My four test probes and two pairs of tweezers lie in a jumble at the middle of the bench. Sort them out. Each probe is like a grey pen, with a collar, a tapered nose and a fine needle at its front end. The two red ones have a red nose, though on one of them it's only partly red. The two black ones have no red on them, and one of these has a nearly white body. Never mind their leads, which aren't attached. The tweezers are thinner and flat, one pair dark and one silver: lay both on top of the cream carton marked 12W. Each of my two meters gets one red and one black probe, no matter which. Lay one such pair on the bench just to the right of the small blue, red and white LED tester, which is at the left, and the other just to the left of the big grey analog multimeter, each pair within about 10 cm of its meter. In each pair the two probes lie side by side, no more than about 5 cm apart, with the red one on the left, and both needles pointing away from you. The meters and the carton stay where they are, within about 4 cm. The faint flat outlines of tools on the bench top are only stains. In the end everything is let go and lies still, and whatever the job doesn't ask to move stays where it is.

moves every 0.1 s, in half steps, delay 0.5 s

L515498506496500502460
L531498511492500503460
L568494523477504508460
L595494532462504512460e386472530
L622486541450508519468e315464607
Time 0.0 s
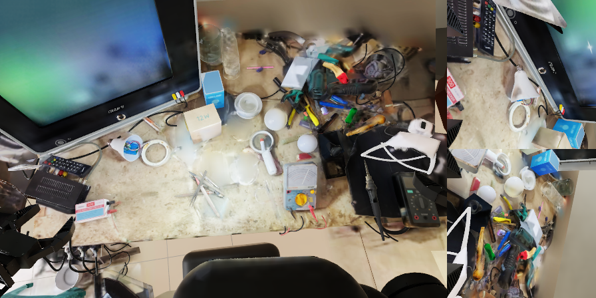C571 R612630288462559572588499547094e612633179 L394661266524558578595503469095e434642156

L583502531466514512478
L543522527479512512488e388450570
L522532522487506507500e418438535
L545458515487500505500e370378583
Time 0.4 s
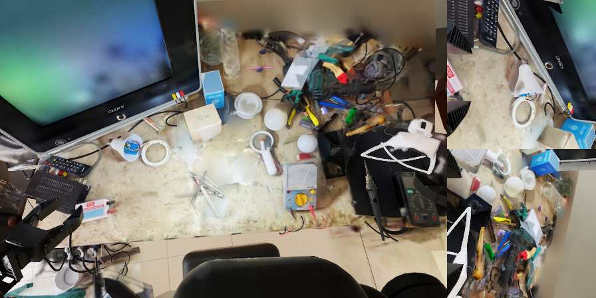C571 R612630288462559572588499547094e612633179 L404661270520571567595502470049e424639160

L536462500479494508500e371352579
L582454509458496514500e333236665
L619450519440496518500e346172749
L613452514438490517500e380194757
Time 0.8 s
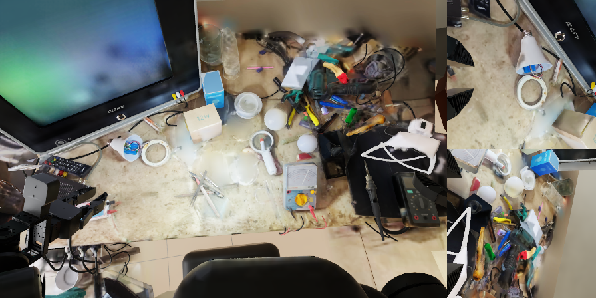C571 R612630288462559572588499547094e612633179 L416664275520583553593502463028e401632172

L641460521434484519500e435188805
L671470533433484521500e501200844
L689490536443484524500e558244840
L689512534457486526500e607304809
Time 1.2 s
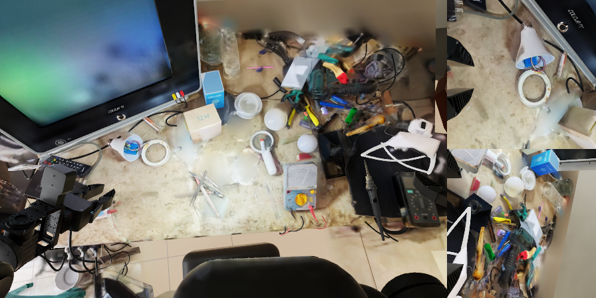C571 R612630288462559572588499547094e612633179 L423664277519586547590503457028e388614183

L686538526474492521500e635378760
L671552518487500513500e638446698
L620568507495506506500
L583576511
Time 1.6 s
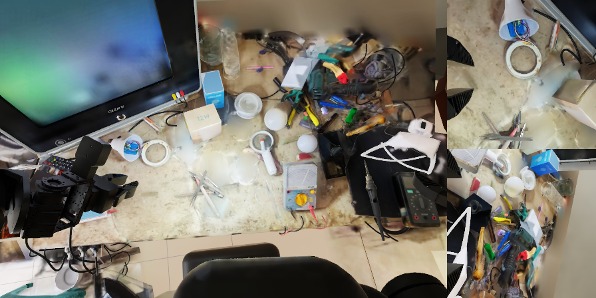C571 R612630288462559572588499547094e612633179 L444657283518594529590496456028e382583214

L548566501
L518550500
L502526502
L500510498
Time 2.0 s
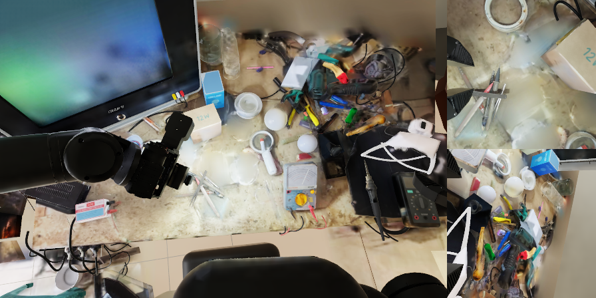C571 R612630288462559572588499547094e612633179 L476666288508598518591500459028e400565253

hold
hold
L502520500
L504540498500502500500
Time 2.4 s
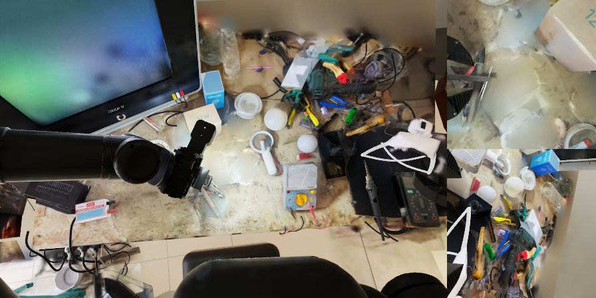C571 R612630288462559572588499547094e612633179 L482676288508598518591500459028e408569262

L501554494
L500554496
L498542498
L498528498
L500514500
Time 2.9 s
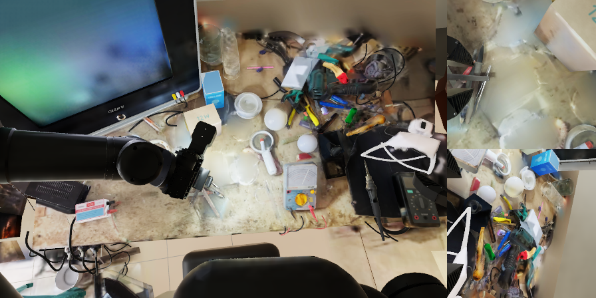C571 R612630288462559572588499547094e612633179 L483680289508598518591500458028e409572263

L500506500
hold
hold
hold
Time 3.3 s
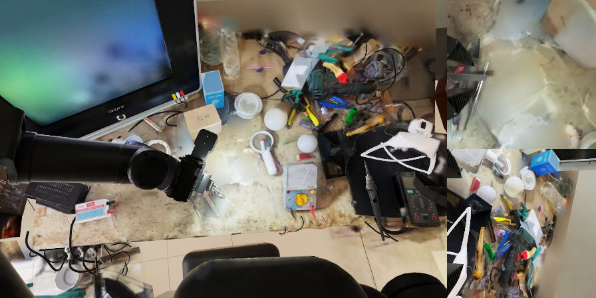C571 R612630288462559572588499547094e612633179 L483688288508598518591500458028e411576265

hold
hold
hold
hold
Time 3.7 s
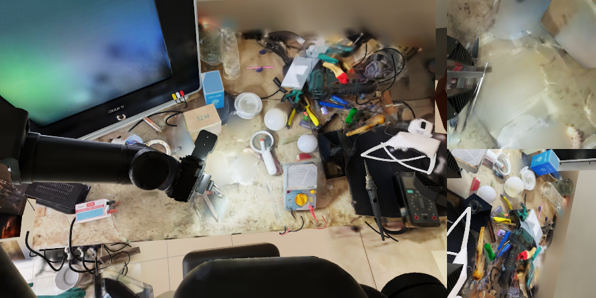C571 R612630288462559572588499547094e612633179 L483688288508598518591500458028e411577265

hold
hold
hold
hold
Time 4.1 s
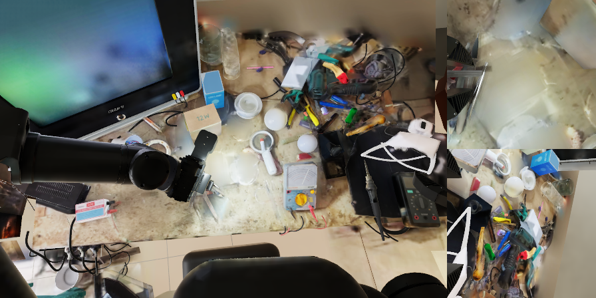C571 R612630288462559572588499547094e612633179 L483688288508598518591500458028e411577266

hold
L500500500500502500472
L500500500500502500472
L500500496498500500480
L500500496498500500493
L500500498500500500493
L500498500500500500493
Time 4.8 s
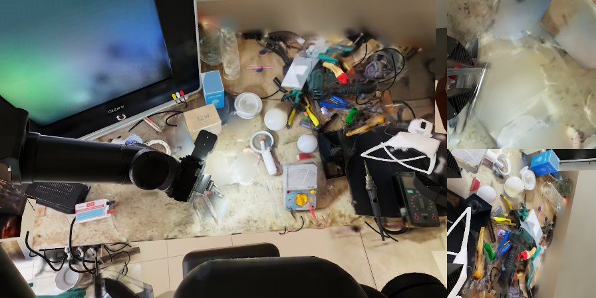C571 R612630288462559572588499547094e612633179 L483688289508598518591501458020e411577266

L500490502
L500482502
L500456502
L500436502
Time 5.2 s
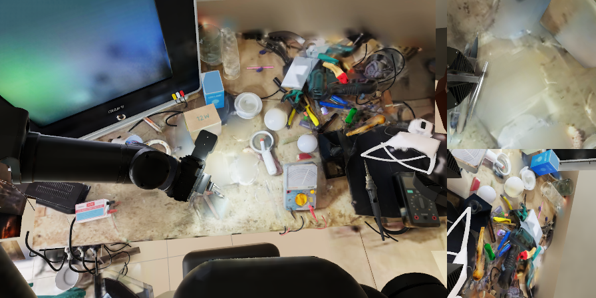C571 R612630288462559572588499547094e612633179 L483689288508598517591500457008e411577266

L501440506
L501454506
L500474502
L502488504
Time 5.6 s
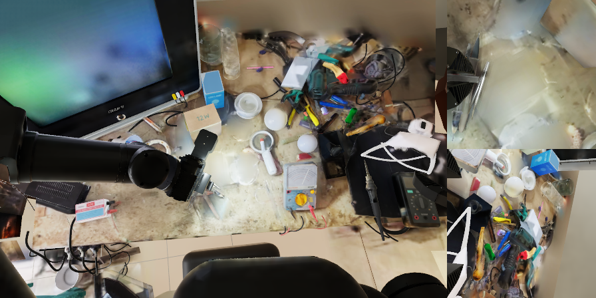C571 R612630288462559572588499547094e612633179 L483685287508598516591500458008e410575265

hold
hold
hold
hold
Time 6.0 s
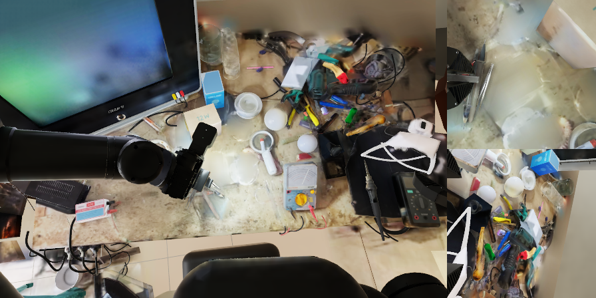C571 R612630288462559572588499547094e612633179 L483677288508598517590500457008e409570263

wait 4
L499486506500504502493
L501472512500510504493
L508444541497526508493
L512426560493540513493
L516424594494552517493
L519436607490562519493
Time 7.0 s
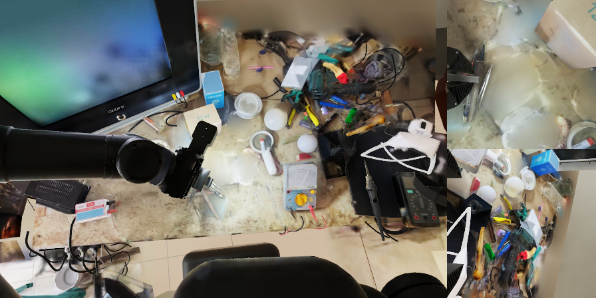C571 R612630288462559572588499547094e612633179 L483674288507598516589501455008e412566263

L521458621488564517493
L525476623484560514493
L529498626483550512493e626524528
L530500648483546512493e628546526
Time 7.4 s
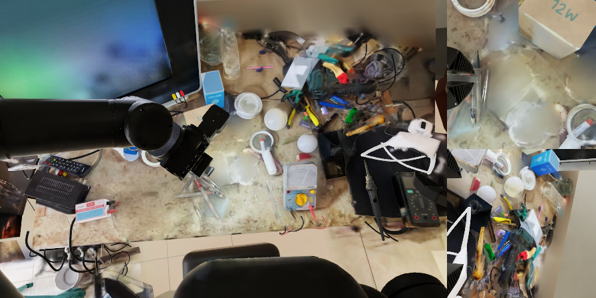C571 R612630288462559572588499547094e612633179 L485663297503600509573504432008e422561267

L524512653489534511493e601612533
L520526647491522511493e573678530
L519540603491514509493e554698520
L513554566491506507493e543692511
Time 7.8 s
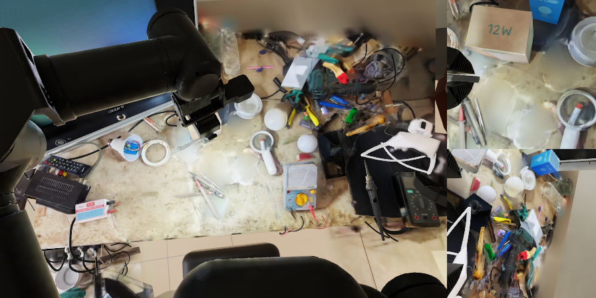C571 R612630288462559572588499547094e612633179 L488659317497600502544503410008e440563274

L506556539491500505493e534670502
L500556518491494505493e525642497
L498548502492492503493e517602494
L499536492492494501493e511560493
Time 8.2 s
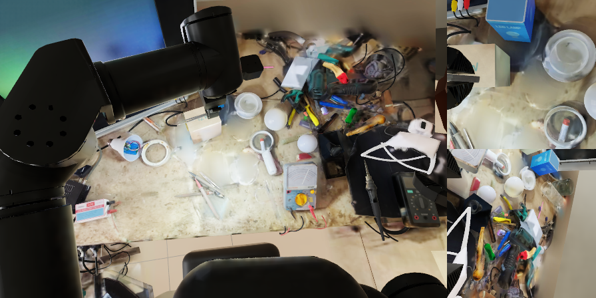C571 R612630288462559572588499547094e612633179 L492660336494600502530504405008e450574277

L505520488494498499493
L504500498
hold
L502504498
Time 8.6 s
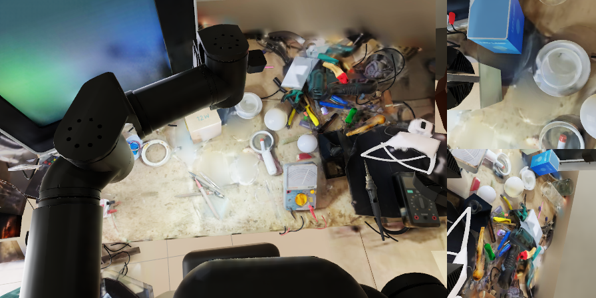C571 R612630288462559572588499547094e612633179 L492665342491600501529503404008e453591278

hold
L502504498
hold
Le500492502
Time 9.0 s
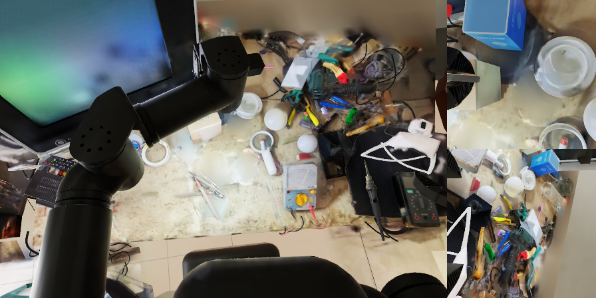C571 R612630288462559572588499547094e612633179 L492668341492600499530501405008e454597277

Le500490502
Le500490502
Le500490502
Le500490502
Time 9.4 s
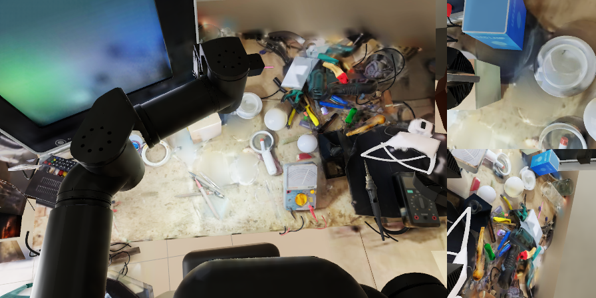C571 R612630288462559572588499547094e612633179 L492668341492600499530501405008e454597277

Le500490502
R484504502499496494460 L500500500500500500514
R468508503499492488460 L500500500500500500512
R429516504495480471460 L500488500500500500510
R401524505491468455460 L500476500
R379528503486452444468 L483452486
R377532501482446440478 L465438470
R382532497480436440488 L432456440502504500500e388454494
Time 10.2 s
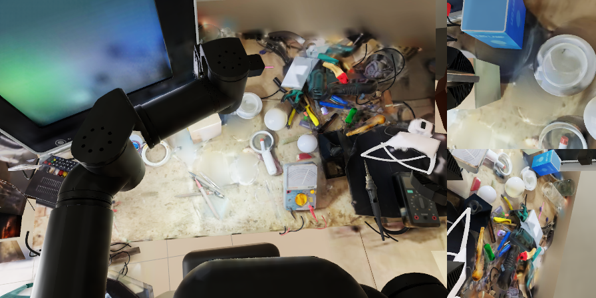C571 R609631288463560570587495550077e615630180 L492668341492600498530501405015e454597277

R390530494478430439500 L411482412500510500500e360466477
R400528497480426446500 L398496401498524500500
R402524497481422450500 L402502399498534498500
R400530491480420458500 L402506399498542496500
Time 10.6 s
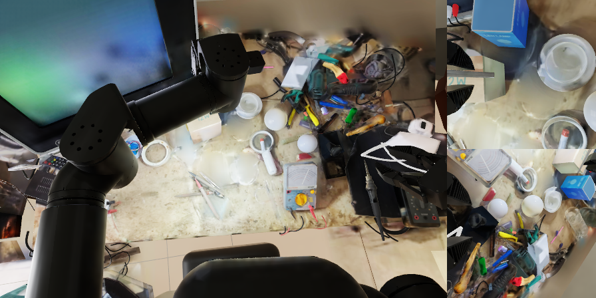C571 R587636290471578555563472573032e627615193 L489660337492600498530500405019e445593277

R404526496482416462500 L406506401498548496500
R403536486485414468500 L404506401498552496500
R405538486490414477500e415448599 L404506403498552496500
R404540480496412483500e419468584 L404508403500552496500e398484348
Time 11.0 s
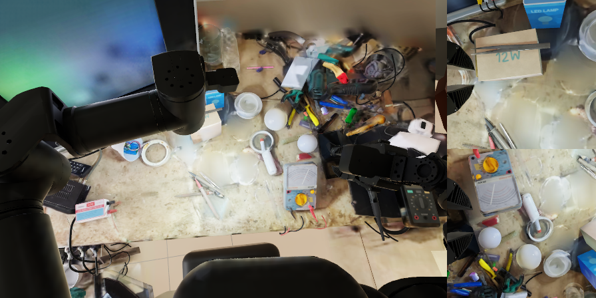C571 R564642288483594528503472596028e637582230 L469658318493600498516499401019e418588269

R402540477501412486500 L404508403501550494500e417490334
R403542469503412488500 L404508401498546496500
R403542467503414488500 L402510401500544496500
R401546465503418488500 L410510406500538496500
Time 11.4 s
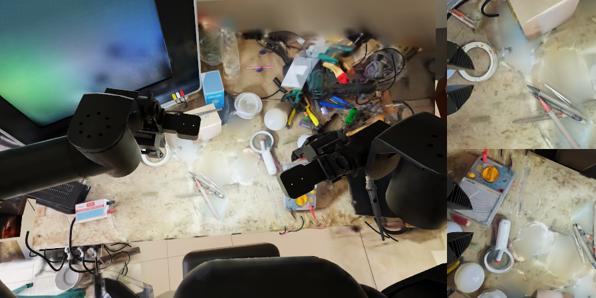C571 R542647287492599513439485578028e622560257 L450660299496600499478498402019e392588245

R395548463505418490500 L413510414500528496500
R396558461505422492500 L438506441500518498500
R396564461505428492500 L460504463500508498500
R409576464503442494500e382566536 L484502484
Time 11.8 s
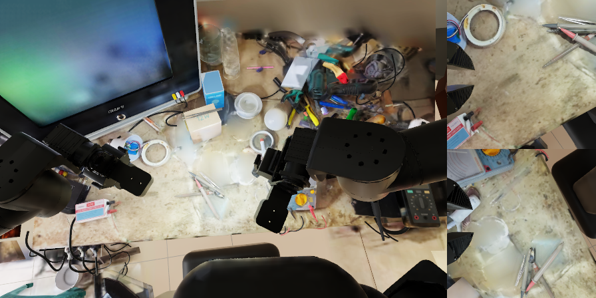C571 R522656281494599511403491524028e601555273 L430661279499600500444500417019e378587214

R419584469503454494500e402588528 L494500497
R454570479498478496500
R477550489498494500500
R496526500e505540509
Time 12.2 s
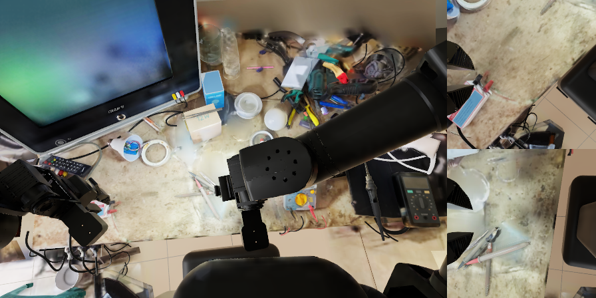C571 R500667273494599511406498467028e575558283 L417663265501600500432500427019e378589192

R500510496e512528505
hold
hold
hold
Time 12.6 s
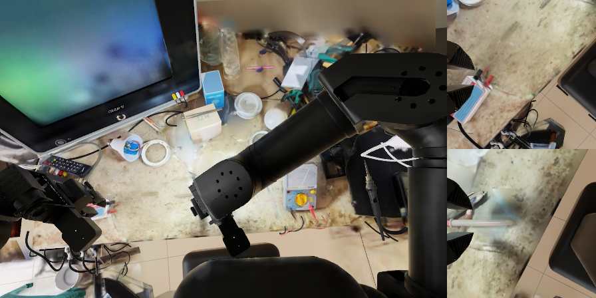C571 R489680270494599511414500448028e560569288 L416663265501600500432501427019e378590190

hold
R493516507
R486534515
R491550511e499564506
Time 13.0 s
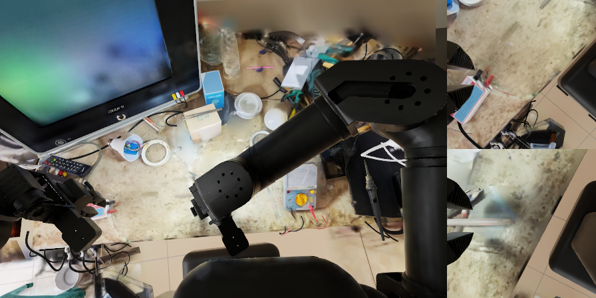C571 R489682270494599511414500448028e560575289 L416663265501600500432501427019e378590190

R498556504e510578505
R501546494
R500528496
R500512500e510528499
R500506498e510524499
hold
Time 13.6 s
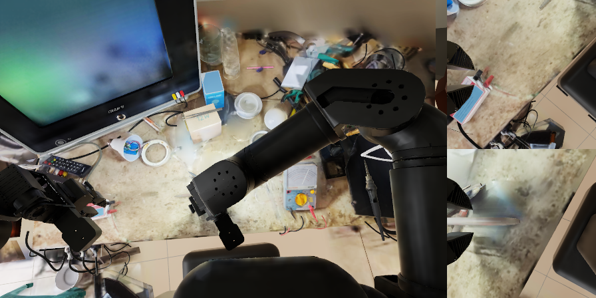C571 R487690272494599511415500448028e559581289 L416663265501600500432501427019e378590190

hold
hold
hold
R500500500500500500472
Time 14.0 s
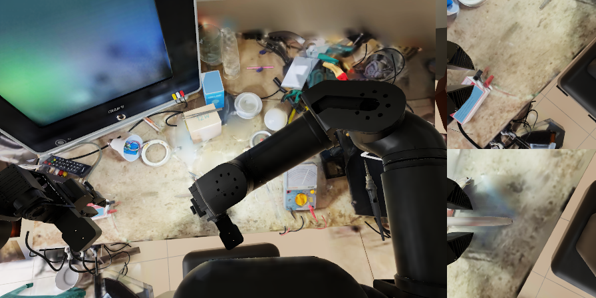C571 R488694271494599511414500448028e560587289 L416663265501600500432501427019e378590190

R500500500500500500472
R500500500500500500481
R500500500500500500490
R500500500500500500490
R500500500500500500489
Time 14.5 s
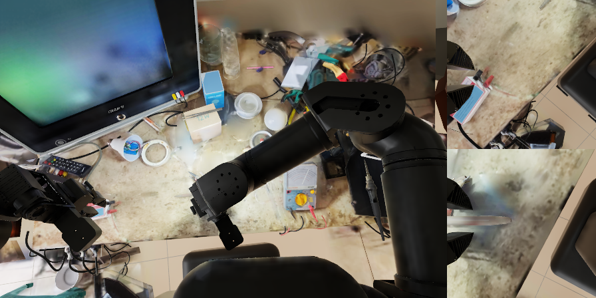C571 R487694271494599511414500448019e561588289 L416663265501600500432501427019e378590190

R500490500
R500482500
R500458502e524500501
R500440502e530496501
R496446498
R496458496
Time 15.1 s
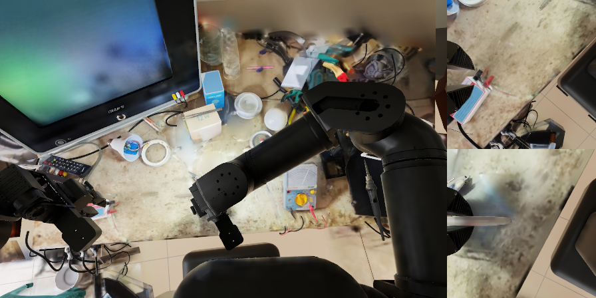C571 R487693271494599511414500448011e562588289 L416663265501600500432501427019e378590190

R500478500
R500492502e508506501
Re506510501
hold
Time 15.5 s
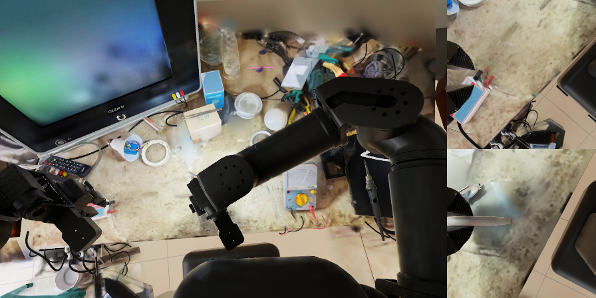C571 R487684271494599510414500448011e565587289 L416663265501600500432501427019e378590190

hold
hold
R518498500498504500490
R536498500498508500490
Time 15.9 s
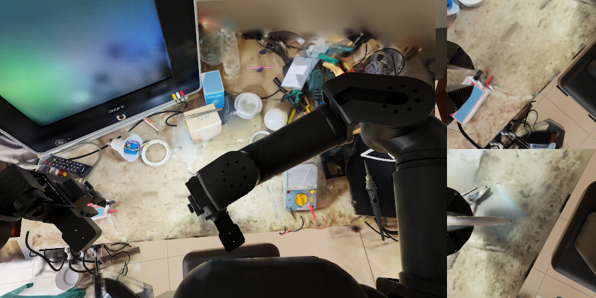C571 R487681271494599511414500448011e566586290 L416663265501600500432501427019e378590190

R575498496494526497490
R605498493488540497490
R628502490484548496490
R634506490485552494490
R614530490488534495490
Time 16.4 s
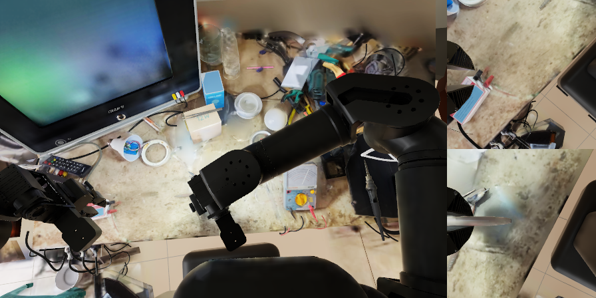C571 R493681272494599510411499454011e575587288 L416663265501600500432501427019e378590190

R590550490494516497490
R547554489496506500490
R515550492
R500536496
